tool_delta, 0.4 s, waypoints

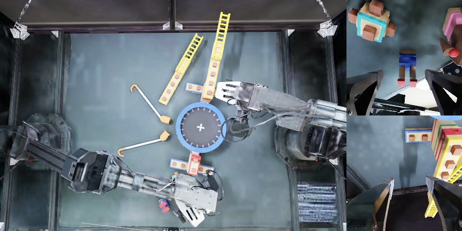R 188 682 152, 7 96 27, -98 1 21, 44. L -16 789 -199, -44 87 -21, 51 5 -86, 60. Camera 853, -1 99 11, 100 1 0

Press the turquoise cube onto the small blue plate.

R500500500500500500501 L493504489497502503501
